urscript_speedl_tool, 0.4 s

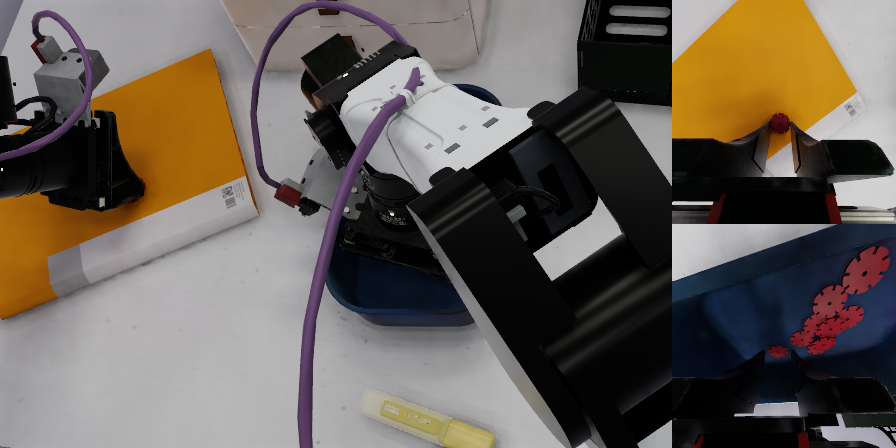R -78 671 323, -9 100 3, 35 1 94, 41. L -429 650 450, 28 78 57, 93 -6 -37, 30. Camera 689, -24 85 47, 96 27 0

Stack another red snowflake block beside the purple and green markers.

speedl(in_tool([0.003, -0.001, -0.005, 0.01, 0.00, -0.02]), a=5) # right
rq_move(136) # right
speedl(in_tool([-0.003, 0.002, 0.000, 0.00, 0.00, 0.00]), a=5) # left
rq_move(188) # left
